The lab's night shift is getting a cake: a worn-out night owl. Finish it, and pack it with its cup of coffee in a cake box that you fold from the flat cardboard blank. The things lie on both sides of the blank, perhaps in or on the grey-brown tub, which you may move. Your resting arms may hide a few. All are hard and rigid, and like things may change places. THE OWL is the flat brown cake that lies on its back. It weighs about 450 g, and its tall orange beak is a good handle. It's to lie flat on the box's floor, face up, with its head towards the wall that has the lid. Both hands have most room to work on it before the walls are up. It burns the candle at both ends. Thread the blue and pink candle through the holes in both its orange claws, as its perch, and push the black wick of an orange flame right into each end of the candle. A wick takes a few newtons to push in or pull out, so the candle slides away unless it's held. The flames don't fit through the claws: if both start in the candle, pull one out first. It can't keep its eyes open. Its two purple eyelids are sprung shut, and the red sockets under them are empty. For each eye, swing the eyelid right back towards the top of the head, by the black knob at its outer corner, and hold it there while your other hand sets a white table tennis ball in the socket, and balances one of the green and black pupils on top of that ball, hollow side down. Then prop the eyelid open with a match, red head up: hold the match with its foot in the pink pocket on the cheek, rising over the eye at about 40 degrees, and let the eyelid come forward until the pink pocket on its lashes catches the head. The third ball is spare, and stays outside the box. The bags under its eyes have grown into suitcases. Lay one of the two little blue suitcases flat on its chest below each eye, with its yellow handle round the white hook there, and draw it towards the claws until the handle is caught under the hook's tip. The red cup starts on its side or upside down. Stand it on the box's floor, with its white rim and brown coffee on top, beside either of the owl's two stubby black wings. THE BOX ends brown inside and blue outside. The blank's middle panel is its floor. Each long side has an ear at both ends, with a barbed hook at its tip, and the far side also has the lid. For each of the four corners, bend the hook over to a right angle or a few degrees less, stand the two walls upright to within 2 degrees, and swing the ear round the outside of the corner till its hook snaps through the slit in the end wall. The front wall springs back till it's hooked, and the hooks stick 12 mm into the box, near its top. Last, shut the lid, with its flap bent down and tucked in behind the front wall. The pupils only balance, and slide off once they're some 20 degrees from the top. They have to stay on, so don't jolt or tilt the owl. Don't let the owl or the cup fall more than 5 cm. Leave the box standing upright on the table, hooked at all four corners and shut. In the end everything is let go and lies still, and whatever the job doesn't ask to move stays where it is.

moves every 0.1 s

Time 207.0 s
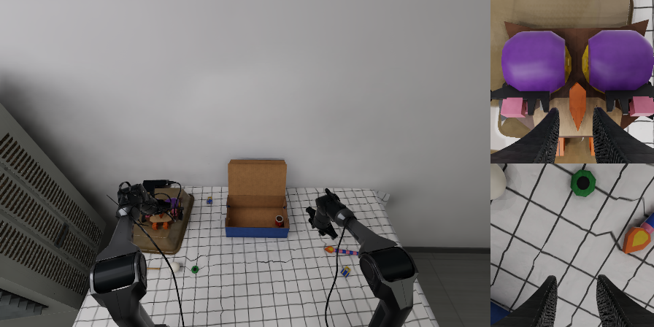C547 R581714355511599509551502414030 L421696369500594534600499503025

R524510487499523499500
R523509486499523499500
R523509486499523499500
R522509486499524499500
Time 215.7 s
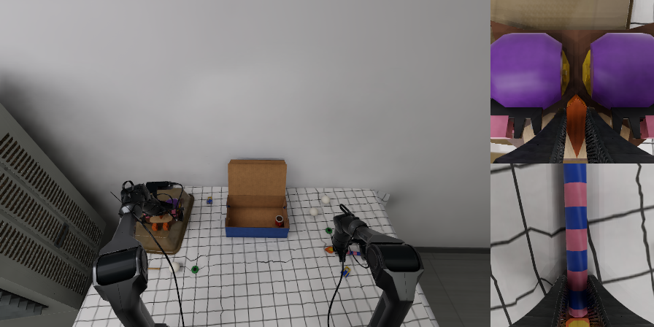C547 R602734343517598498484501401014 L423700369502596529600497503014

R499500500499500500487 L515460508507502503490
L524464507508503503490
L530469505507503503490
L538472504507504502490
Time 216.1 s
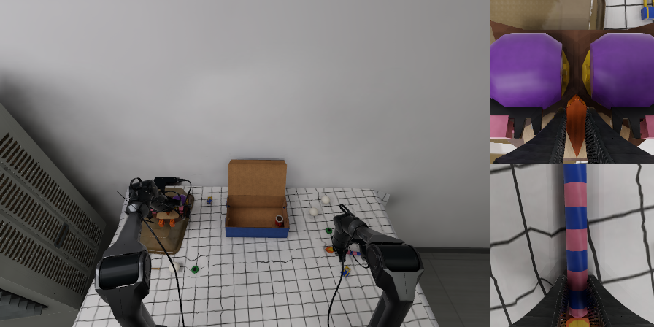C547 R602734343517598498484500401014 L432695370503595531600497499014

L528476503506502502490
L528478500506502501490
L530478499506503501490
L536477498506504501490
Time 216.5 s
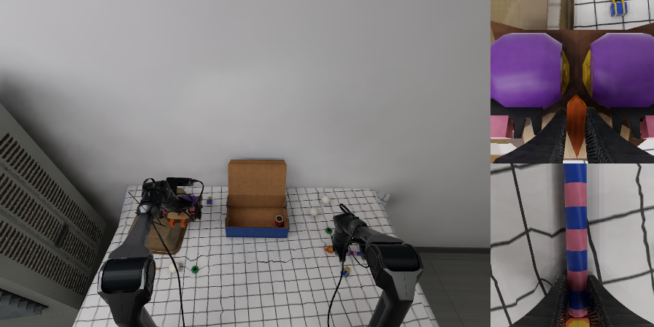C547 R603734343517598497484500401014 L443694369504595531600497494014

L527478501507503501490
L528478499507502501490
L531478496507502501490
L536478495507503501490
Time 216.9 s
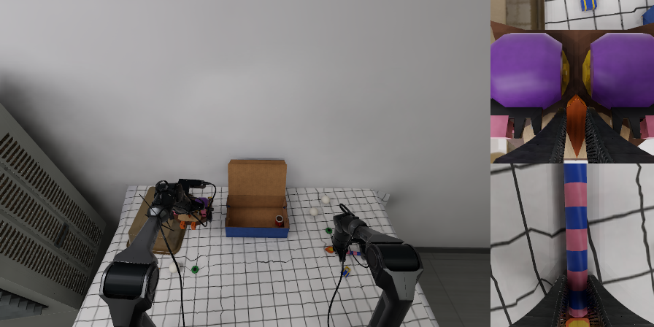C547 R603734343517598497484500401014 L455693366506595531599497490014

L527478499508502500490
L527478498508502499490
L530479496508502499490
L535479494508502499490
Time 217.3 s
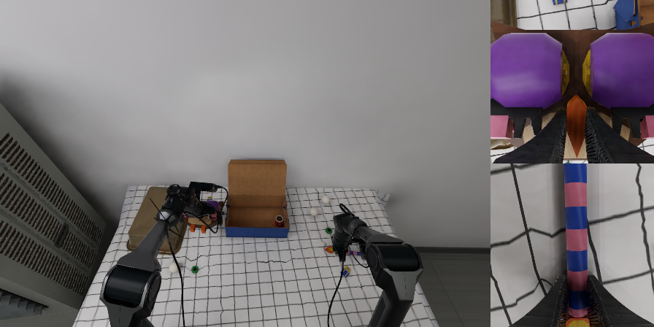C547 R603734343517598497484500401014 L465692362507595530599497487014

L527479498508502499490
L527479496508502499490
L529479494508502499490
L534480490508502499490
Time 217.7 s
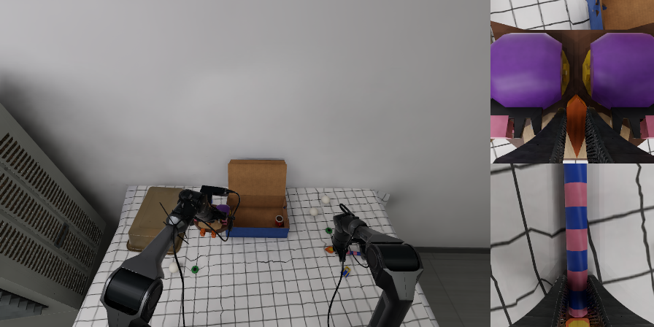C547 R603734343517598497484500401014 L475692357509595530599496483014

L526480495508502498490
L526481493508502497490
L529482491508502497490
L534482487508502497490
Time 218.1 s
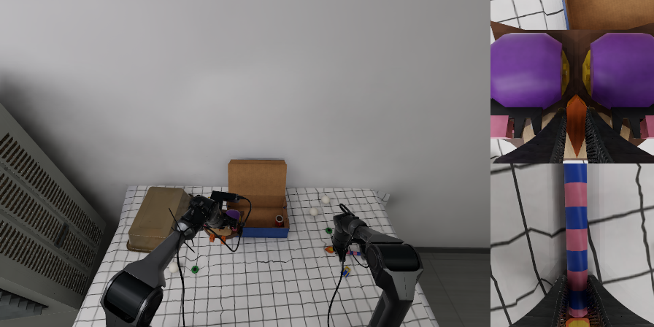C547 R603734343517598497484500401014 L485692351510595529598496480014

L526482492508501497490
L525483491508501497490
L527484488508501497490
L532485484507501497490
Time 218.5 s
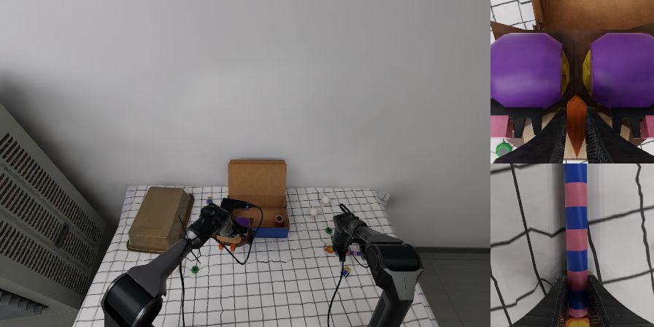C547 R603734343517598497484500401014 L494693344511595529597495478014

L525484490507500496490
L524486489507500496490
L525488486507499496490
L530490482506499496490
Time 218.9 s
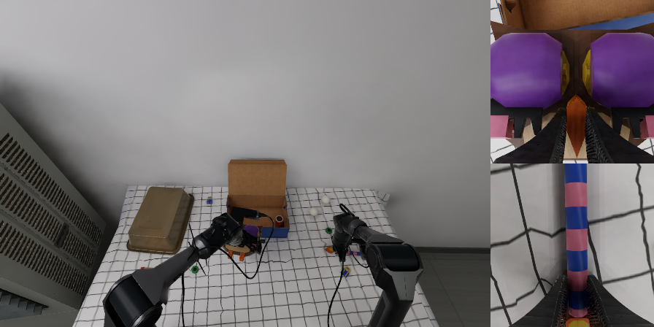C547 R603734343517598497484500401014 L501695336511595529597495478014

L523488489506500496490
L522491489506499496490
L523496486505498496490
L527501481505497497490
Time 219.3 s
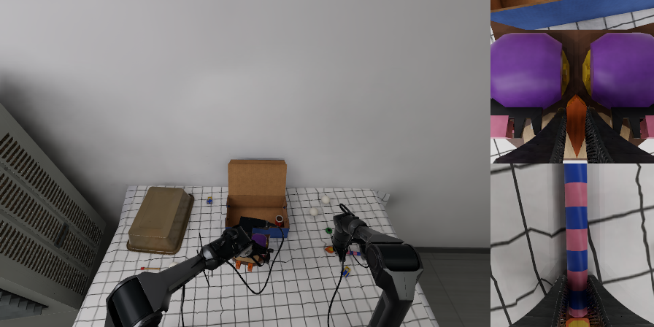C547 R603734343517598497484500401014 L508697328511595529598495479014

L522498487505497497490
L520503489505495498490
L520509488504494498490
L522514484504493499490
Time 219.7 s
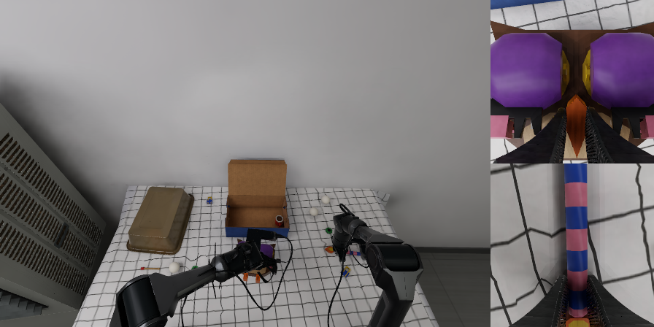C547 R603734343517598497484500401014 L514703321508595530599496485014

L517507490504495498490
L513509495504494499490
L510511499505494500490
L509513500505493500490
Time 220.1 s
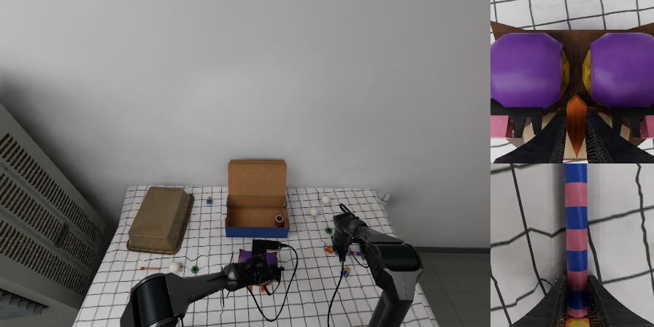C547 R603734343517598497484500401014 L517710316503595530600499492014

L508511500505494500490
L507506501504496499490
L507503504504498499490
L506501505504500498490
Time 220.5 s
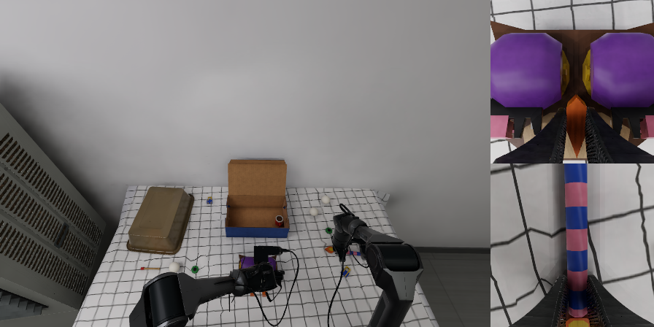C547 R603734343517598497484500401014 L518716314500595531600501497014

L505500506504500498490
L504499506504501498490
L504499506504501498490
L504499506504501498490
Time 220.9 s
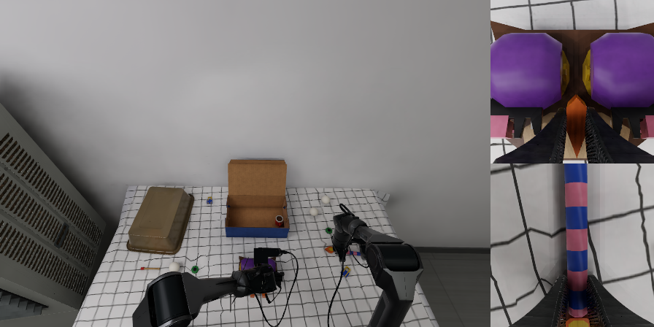C547 R603734343517598497484500401014 L518719314500595531600501498014

L504497506504501499490
L504495506504501499490
L504492507504501498490
L504491507504501498490
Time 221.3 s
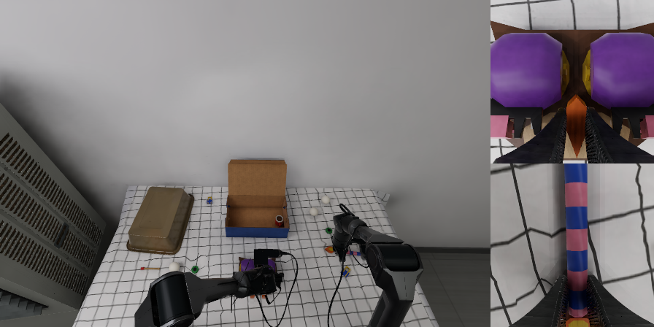C547 R603734343517598497484500401014 L518721314499595531600501498014

L504490507504501498490
L504490506504501498490
L504490506504501498490
L504490506504501498490
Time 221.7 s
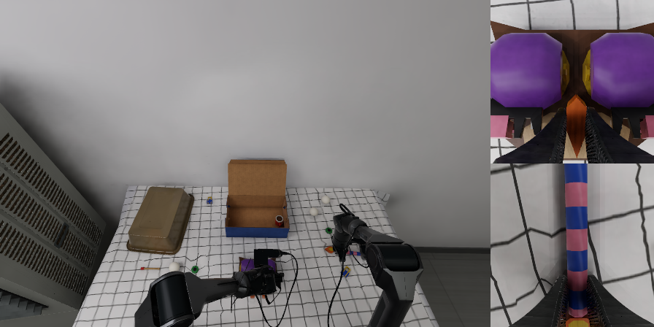C547 R603734343517598497484500401014 L518721314499595531600501498014

L504490506503501498490
L504490506503501498490
L504490506504501499490
L504490506504501499490
L504492508503501498490
L505494511503501498490
L506495512504500498490
L506496512504500498490
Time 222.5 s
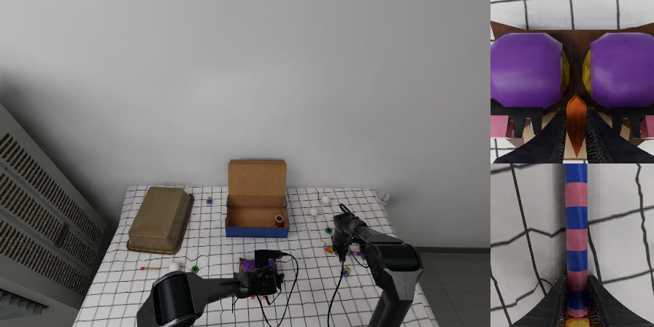C547 R603734343517598497484500401014 L518722314499595531600502498014

L507496512504500498490
L507494512504500498490
L506494512504500498490
L505494511504501497490
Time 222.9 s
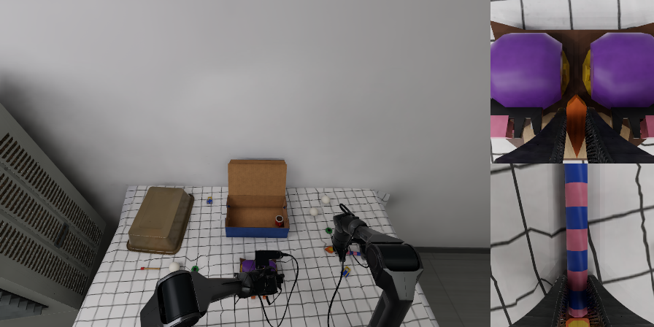C547 R603734343517598497484500401014 L519724315499595531600502498014

L504496510504501498490
L504498510504500498490
L502499509503500499490
L501501508
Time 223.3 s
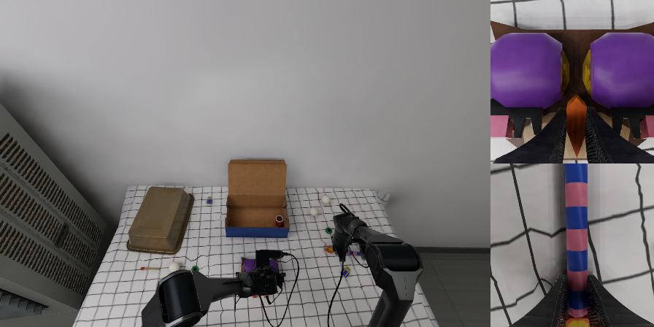C547 R603734343517598497484500401014 L520725315501595532600500498014

L500500500500500500490
L500500500
hold
L499500502
L499501501
L499503500
L498504500
L497505499
L498505499500500500514
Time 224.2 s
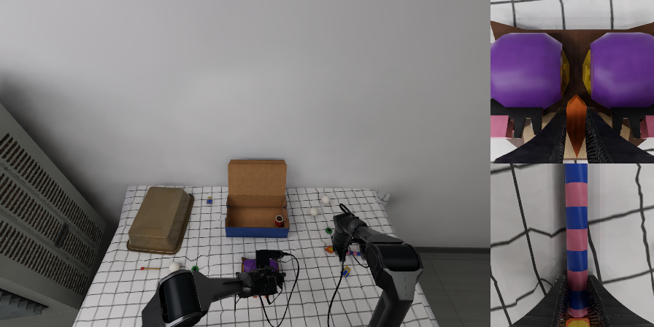C547 R603734343517598497484500401014 L520725315501595533600500498015

L498505499500500500511
L498504500500500500508
L498501501
L497501501
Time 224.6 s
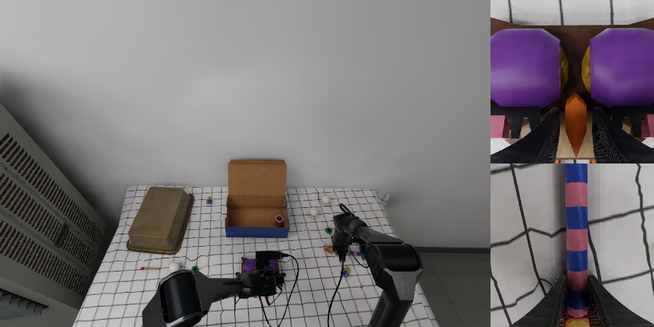C547 R603734343517598497484500401014 L520726315502595532600499497024

L497501501
L497501501
L497500501
L497500502
L497500501
L497500502
L497500502
L497500501
L497500502
L497500502
L498500502
L498500502
L497500502
L497500502
L497500501
L498500502
L497500502
L498500501
L498500502
L497500502
L497500502
L498500502
L497500502
L497500502
L498500502
L498500502
R497487500501498500490 L497488497
R494474500501497501490 L497476493
R486470497501490501490 L492473492499504503516
R479471495502483502490 L487475494497508504516
